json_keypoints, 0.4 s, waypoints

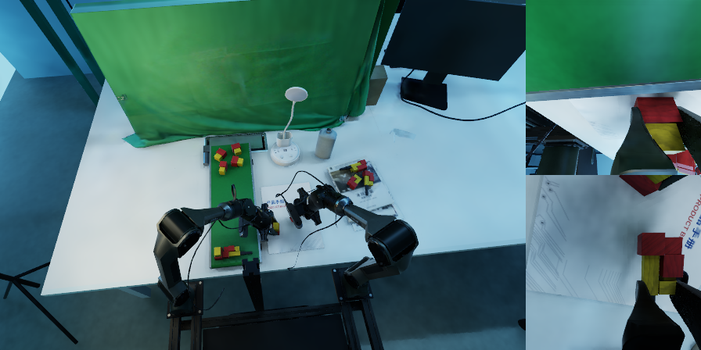R 255 -158 70, 23 14 -96, 89 37 27, 31. L 208 -40 28, -5 -50 -86, 100 -9 0, 37. Camera -173 15 1040, 53 -3 -85, -8 -100 -2
{"right": {"points": [227.1, -174.4, 185.2, 232.0, -167.0, 62.8, 277.5, -148.1, 76.4]}, "left": {"points": [214.1, 20.2, 131.7, 237.1, -42.9, 28.2, 179.9, -37.5, 28.1]}}

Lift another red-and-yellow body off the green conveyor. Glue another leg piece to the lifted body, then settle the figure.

{"right": {"points": [193.8, -166.9, 155.1, 187.2, -134.4, 39.4, 207.1, -136.7, 39.3]}, "left": {"points": [214.6, 20.3, 134.2, 218.2, -40.3, 30.1, 198.3, -38.3, 30.2]}}
